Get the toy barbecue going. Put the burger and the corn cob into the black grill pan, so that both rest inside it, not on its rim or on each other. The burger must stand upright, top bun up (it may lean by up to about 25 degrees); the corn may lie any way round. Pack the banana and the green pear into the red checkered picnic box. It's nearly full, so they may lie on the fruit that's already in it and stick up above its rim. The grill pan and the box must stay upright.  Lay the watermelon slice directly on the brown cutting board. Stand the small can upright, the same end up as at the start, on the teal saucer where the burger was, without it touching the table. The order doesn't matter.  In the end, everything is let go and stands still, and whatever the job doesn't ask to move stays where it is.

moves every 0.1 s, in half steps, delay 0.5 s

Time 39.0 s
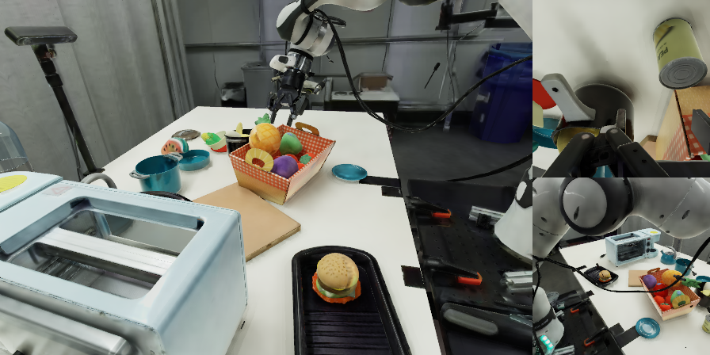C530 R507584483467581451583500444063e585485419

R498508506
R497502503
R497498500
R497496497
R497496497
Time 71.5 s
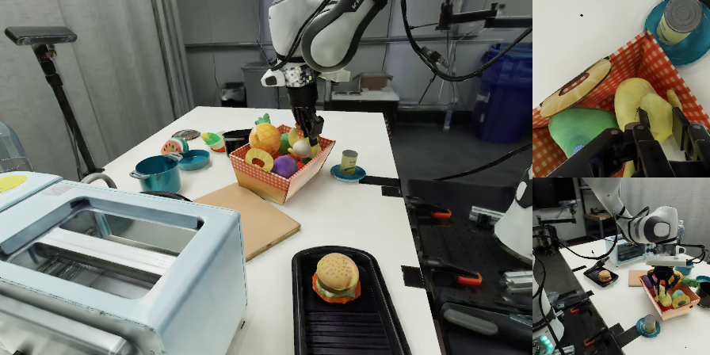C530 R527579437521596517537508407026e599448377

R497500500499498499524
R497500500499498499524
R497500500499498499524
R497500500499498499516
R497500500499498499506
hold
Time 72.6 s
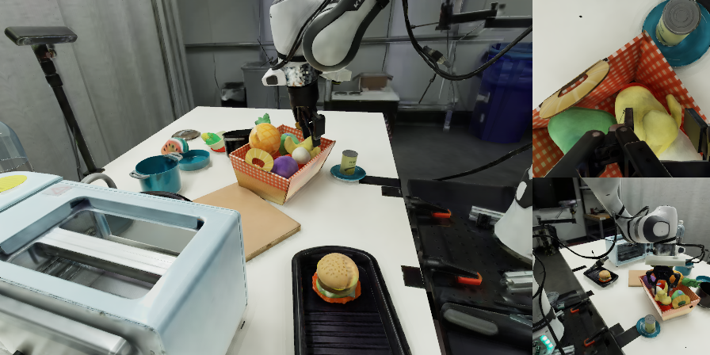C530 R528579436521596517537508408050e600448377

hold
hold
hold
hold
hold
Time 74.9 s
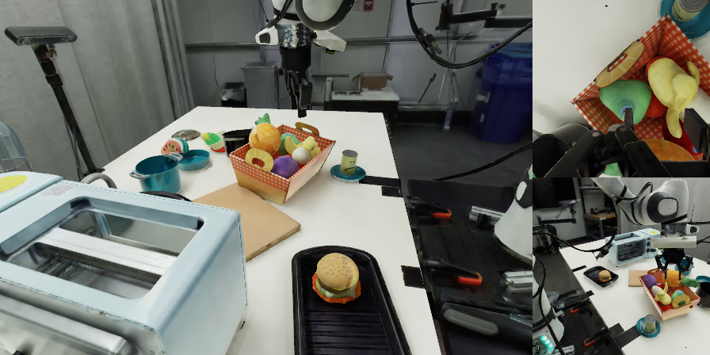C530 R518559443507598517525515404053e606445375

R448486553502518510500
R445490556502518513505
R438492560501520514505
R427490567502522515500
R442494556502518513500
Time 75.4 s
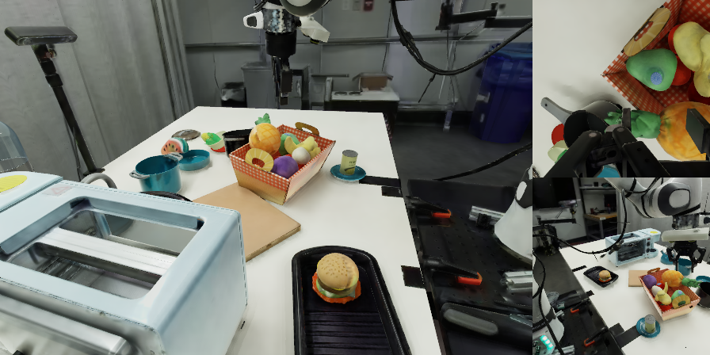C530 R506553450500599517515517403054e601447378

R437504559502520515500
R431512562501524520500
R425516567501526523500
R422528573501526523500
R421538571501526523500
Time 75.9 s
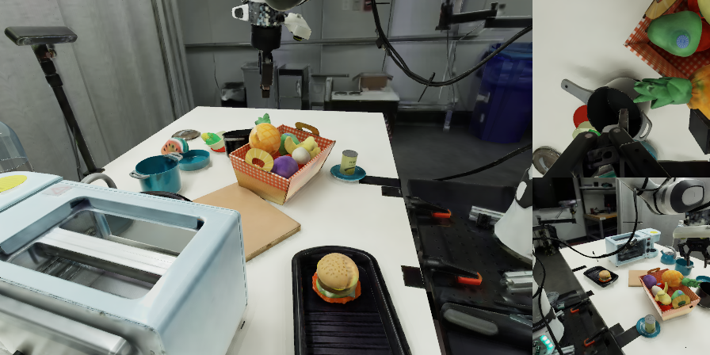C530 R495550458494598517506517402059e594451382

R419544573501526523500
R438534557502520515500
R440538556502518515500
R437540556501518517500
R430546561501520520500
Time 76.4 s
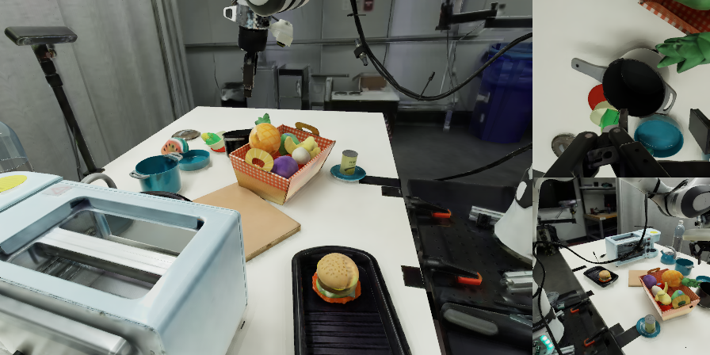C530 R484552466485597517493516402059e587457386

R446536551501516514500
R445542553501516514500
R440546556500516516500
R433552561500516518500
R448542553501514514500
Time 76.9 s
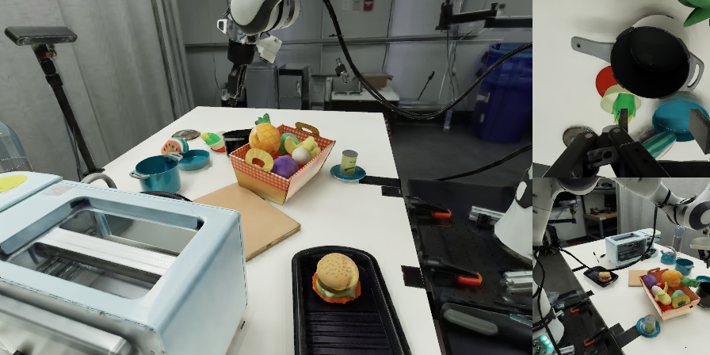C530 R473560473478596518482514403059e579466392

R449542551501514514500
R453536547501514514500
R453532544501514514500
R459530544502514513500
R464526540501512511500
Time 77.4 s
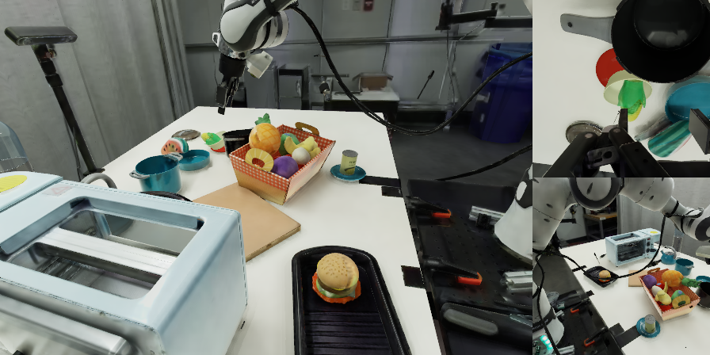C530 R463568479473595518475511404059e572476397

R472516534502510510500
R476512533502510510500
R479508530502510510500
R480508528500510508500
R483510528500510508500
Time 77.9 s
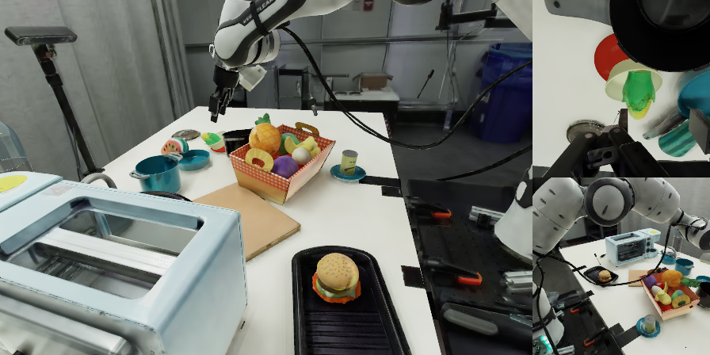C530 R457576484469593518470509405059e568486401

R483512528500510508500
R485512526500508508500
R489508525500508508500
R491504522502508507500
R494500522502506507500
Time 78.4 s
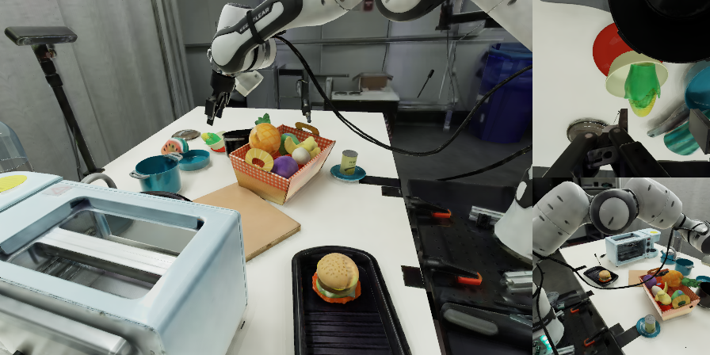C530 R453579486467593519468507406059e566491403

R496498520503506505500
R497496519502506504500
R497498519502506504500
R498498514502506504500
R499500510
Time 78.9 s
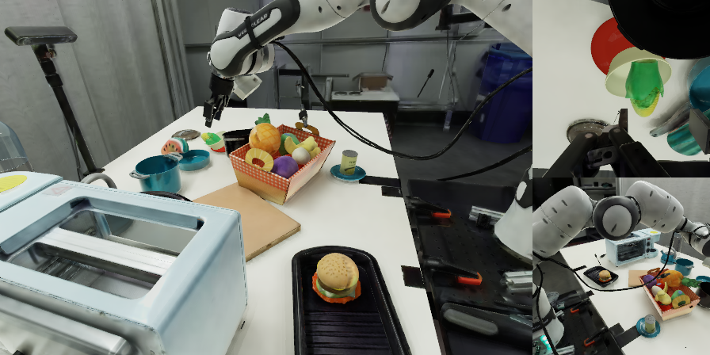C530 R451581487466592518466506406059e565495404

R500502506
hold
hold
hold
hold
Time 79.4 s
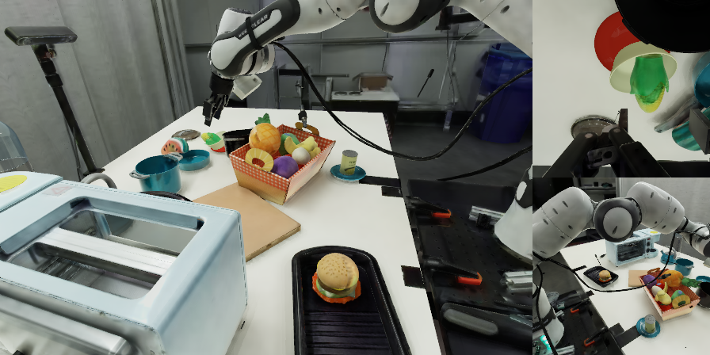C530 R451580489464591520464506407059e565496405

hold
R499508501504500493500
R496516502506502487500
R492532500510504480500
R487546502514504472500
R485552502511502478500
R482552505509502487500
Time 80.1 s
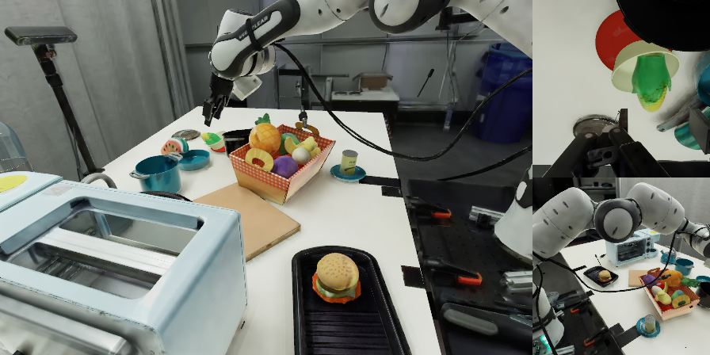C530 R451580490464591520463506407059e565497405

R486546509507500493500
R494534513504500496500
R496524510
R499518507
R500514506
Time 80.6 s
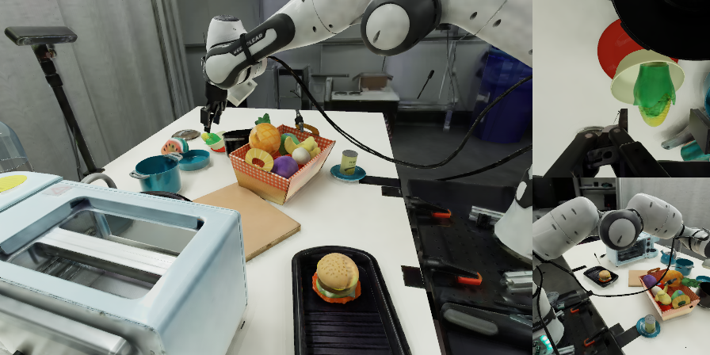C530 R449587490474593525463514408059e562505404

R500516506
R502516504
R502518504
R501512501
R501506501
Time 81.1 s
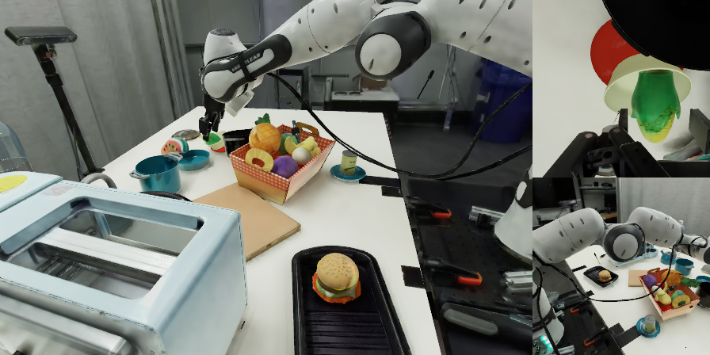C530 R448593491474593527463516409059e561514405

hold
R503498500
R506498500
R506500500
R504500498
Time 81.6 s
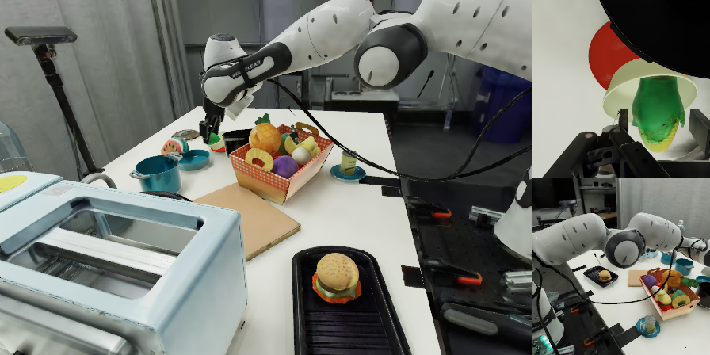C530 R447596492474593527463517409059e561518406

hold
hold
hold
R498502496
hold
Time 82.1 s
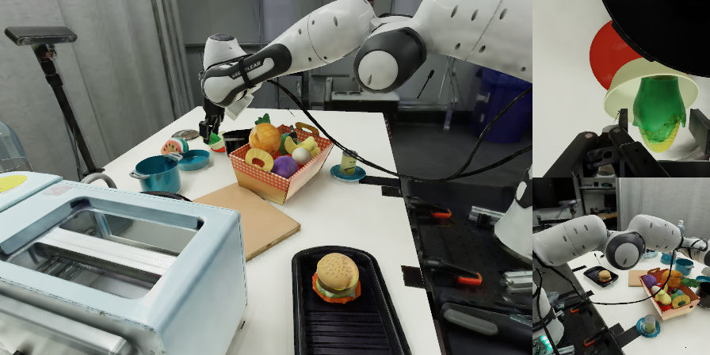C530 R447596492475593527463517409059e561520406

hold
hold
hold
hold
R500500500500500500460
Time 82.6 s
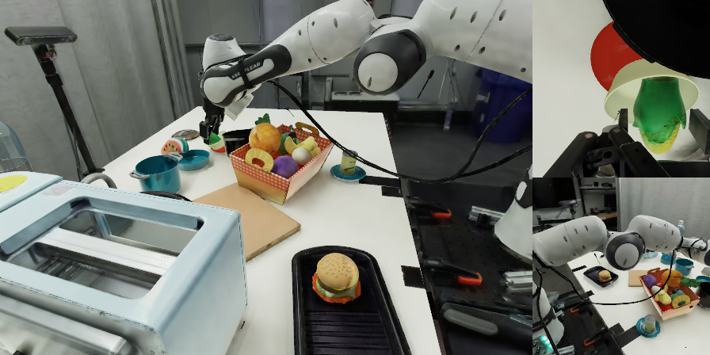C530 R448596492476593527463518409059e561520406

R500500500500500500460
R501500499500500500460
R501500499500500500460
R501500499500500500460
R501500499500500500460
R501500499500500500460
hold
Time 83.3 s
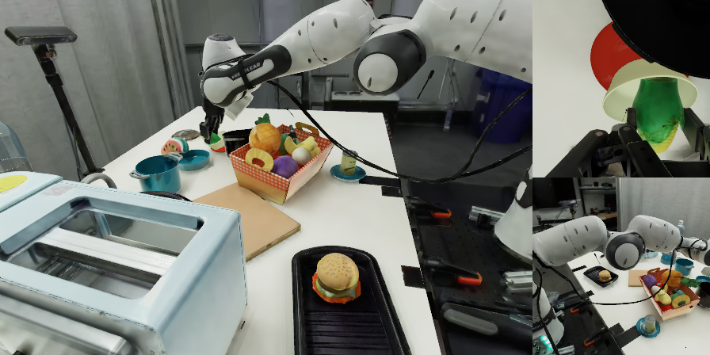C530 R448596492476593528463518409044e561520406

hold
hold
hold
hold
hold
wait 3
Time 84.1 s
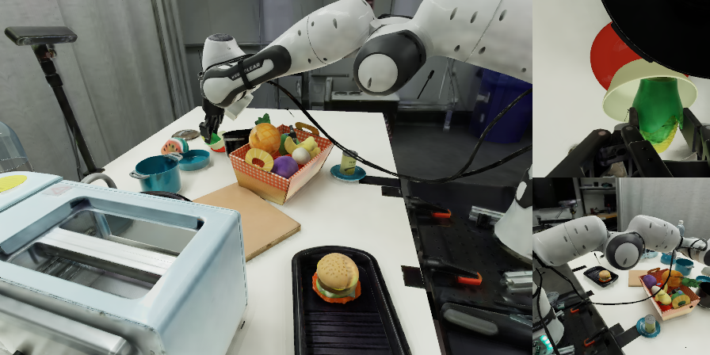C530 R448596492476593528463518409043e561520406

hold
hold
hold
R496476502500500503490
R495454503502500504490
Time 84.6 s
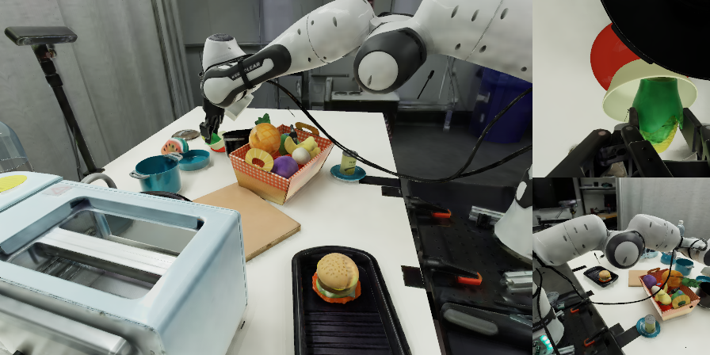C530 R448596492476593528463518409042e560519406

R493426502505500507490
R494406500506500508490
R503392487505500507490
R511388478
R526378456
R538372440
R547392424
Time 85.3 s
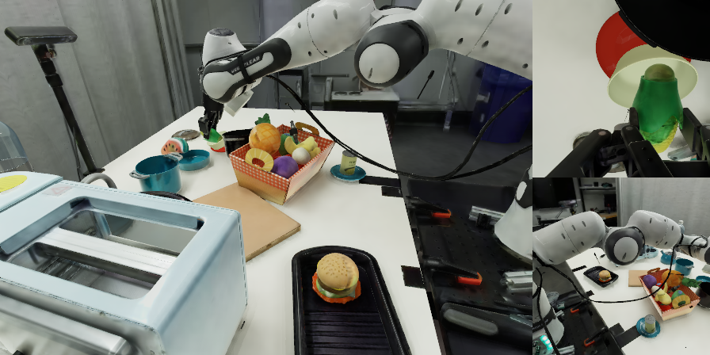C530 R447591493474592529463518409042e561514405

R551416412498504496490
R554440409497506495490
R546464431497504495490
R544474432498504493490
R543478431501504493490
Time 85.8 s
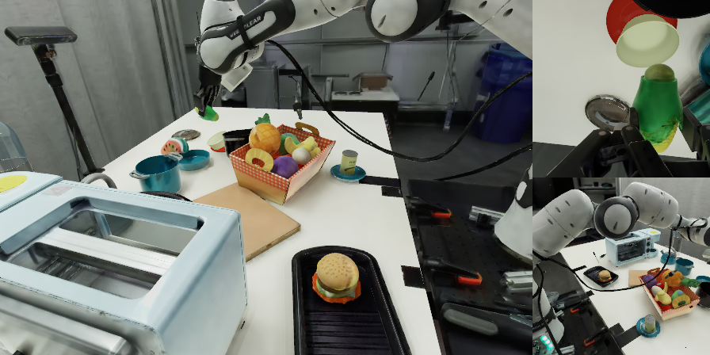C530 R447569488470590531462519409042e563495400

R542476422501506493490
R532478434502504494490
R530478430501504496490
R533480430501504496490
R535482421501504496490
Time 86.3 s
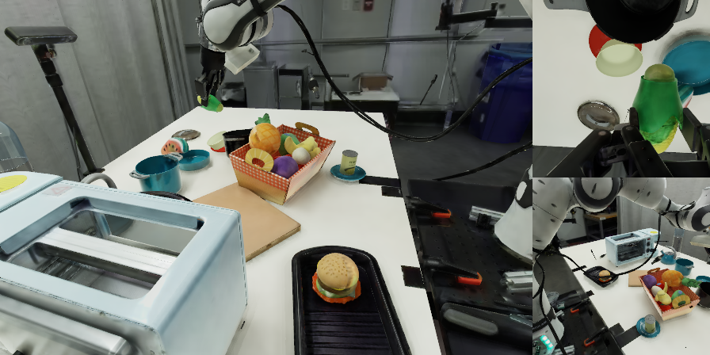C530 R454559473473592528459515410042e568476390

R528482439
R526480435504504496490
R527480433504504496490
R530482425502506494490
R522482439504504496490
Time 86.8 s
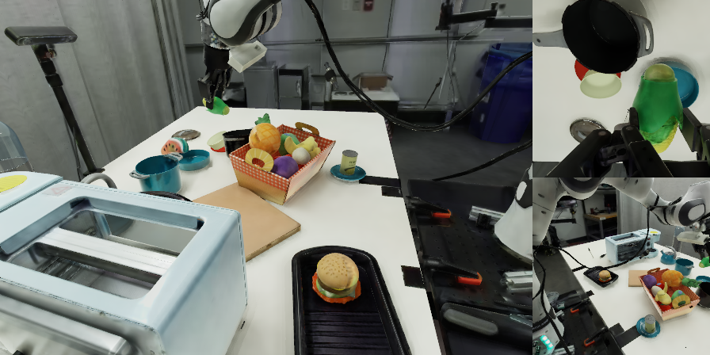C530 R460558459478594526456514411042e573466382

R526480438502504494490
R529480435502504494490
R534480426501506493490
R525480442502504494490
R526480440502504494490
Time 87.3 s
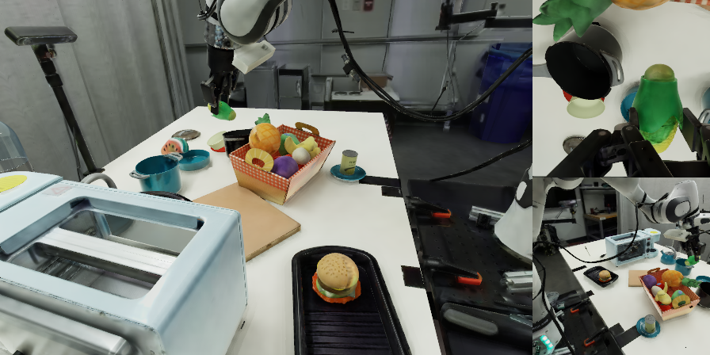C530 R466557444481595524453513413042e579459376

R529480437502506494490
R531480429504506493490
R524478443502504494490
R523478441502504494490
R526480440502506494490
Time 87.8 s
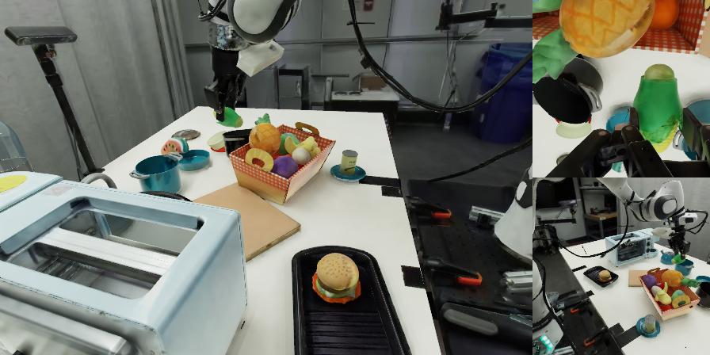C530 R472557430485596522450512414042e585454371

R529480432504506493490
R518480447504504496490
R519480442504504496490
R522480439504504496490
R524480431505506494490
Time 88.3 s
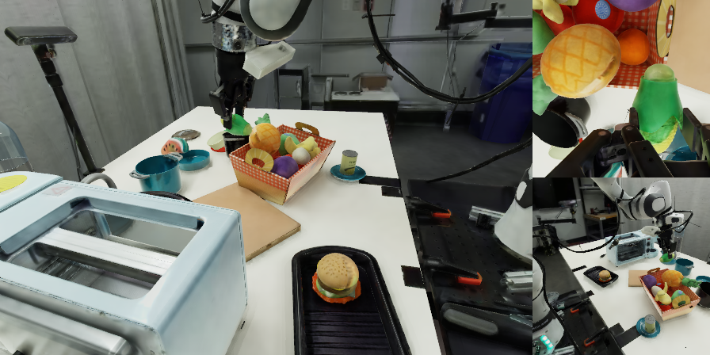C530 R478558416489597520447511416042e591450368

R517480445505504497490
R516478442505504497490
R518480441505504497490
R523480432504506496490
R514480448505504497490
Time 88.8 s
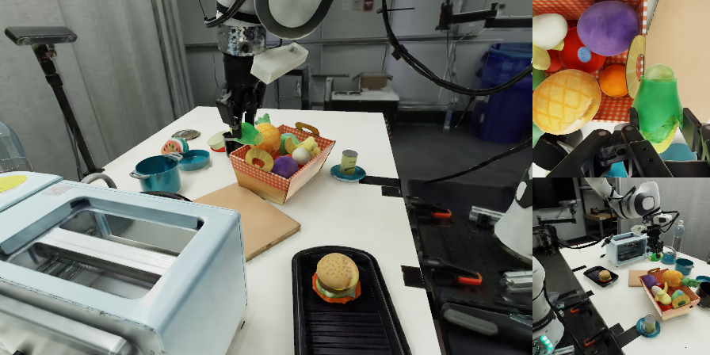C530 R485559403494598518443511418042e596448366

R515480447505504497490
R516480442505506497490
R520482432504506496490
R512480447505504497490
R512478444505504497490
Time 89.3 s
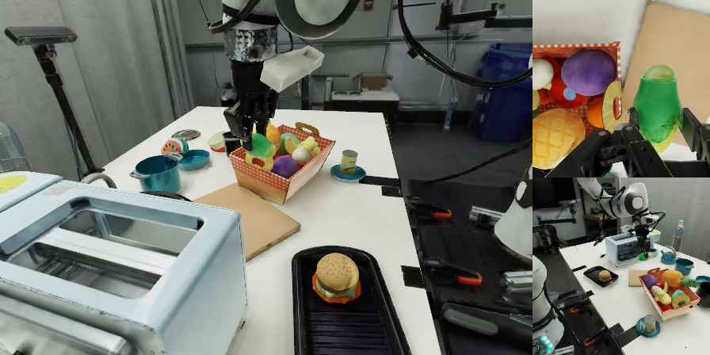C530 R491560388498599516440512420042e601445364

R515480441505506497490
R519480431504506496490
R509480444504506498490
R509480441504506498490
R512482436503506497490
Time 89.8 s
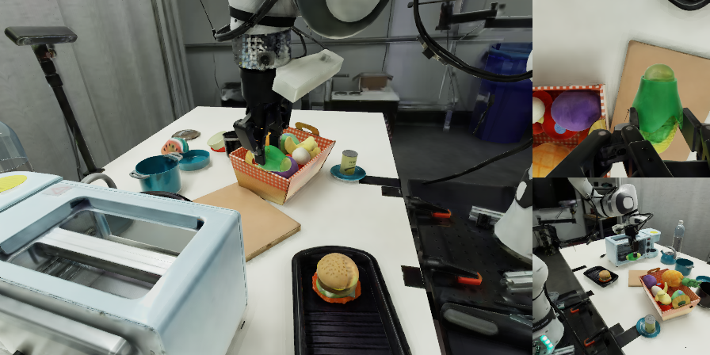C530 R498561375502599515438513423042e605444362

R515482425501508496490
R508482437500506497490
R509482433500506497490
R511482430500508497490
R515484420500508497490
